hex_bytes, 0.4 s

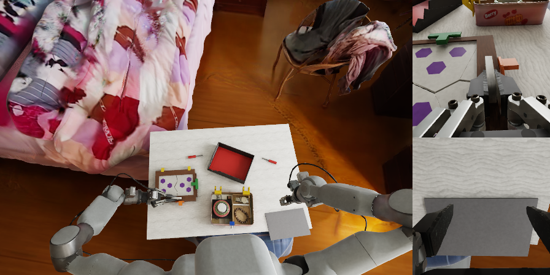R 387 1275 276, 0 100 0, 99 0 14, 80. L -162 1332 314, 91 42 5, 6 0 -100, 8. Camera 1391, -1 90 44, 100 1 0

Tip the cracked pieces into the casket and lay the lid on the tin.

7647FF81664F9CA70CB5F9697F576F8048017FFFFF
